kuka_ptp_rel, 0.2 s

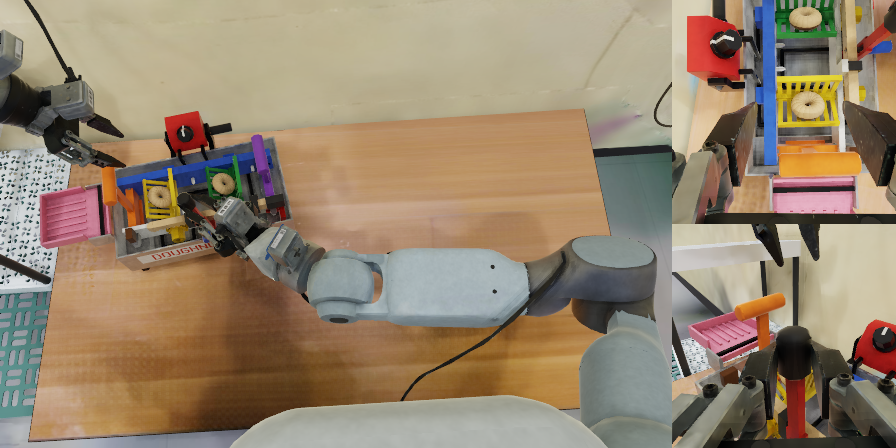R joints -9 67 -62 104 55 -2 29, 460 245 219, 57 80 -17, 82 -57 4, 22. L joints -38 -27 71 -69 -34 13 82, 539 346 261, 7 -48 -88, -99 -16 1, 55. Camera 101 26 965, 38 -2 -92, -6 -100 0

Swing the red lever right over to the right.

R: PTP_REL {A1 -1.69, A2 -1.62, A3 0.20, A4 -0.95, A5 -0.77, A6 5.32, A7 -2.55}
R: GRIP(15.1)
L: GRIP(56.0)
